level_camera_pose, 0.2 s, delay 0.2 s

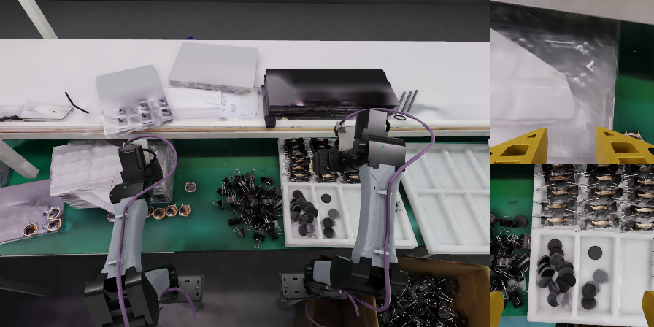R 276 617 400, -2 89 45, 100 1 4, 93. L -302 715 449, -22 64 73, 96 2 27, 28. Camera 920, 2 84 54, 100 -2 0
R569654350498589545600501504093 L425679362478564573596502527028

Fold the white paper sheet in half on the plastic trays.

L423678366473555579594500533027
